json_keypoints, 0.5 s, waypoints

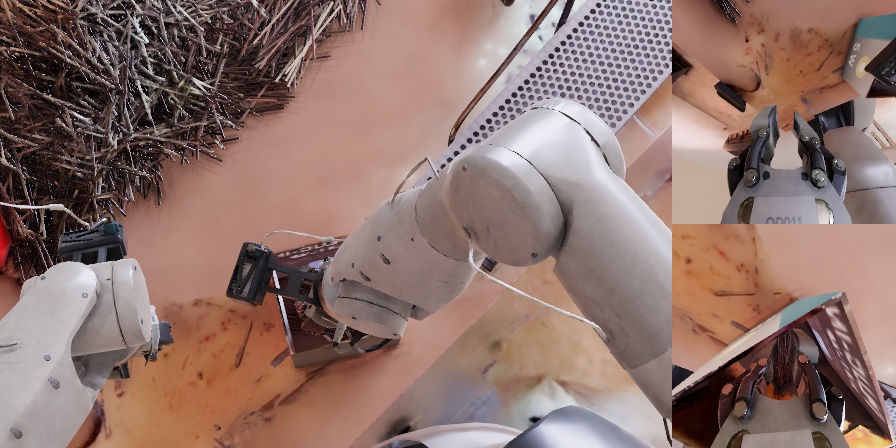R 386 -33 40, 27 25 -93, 67 -74 0, 12. L 402 164 198, 0 0 -100, -31 -95 0, 20. Camera 149 62 1383, 22 -13 -97, -50 -86 0
{"right": {"points": [352.8, -63.2, 151.7, 375.0, -21.5, 40.3, 396.6, -45.3, 40.3]}, "left": {"points": [401.4, 164.4, 317.7, 395.6, 145.1, 197.7, 407.9, 182.7, 197.6]}}

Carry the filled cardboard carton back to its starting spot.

{"right": {"points": [342.0, -73.8, 269.4, 364.7, -27.4, 159.4, 390.4, -55.9, 159.4]}, "left": {"points": [401.2, 164.4, 317.7, 395.4, 144.7, 197.7, 408.0, 183.1, 197.6]}}
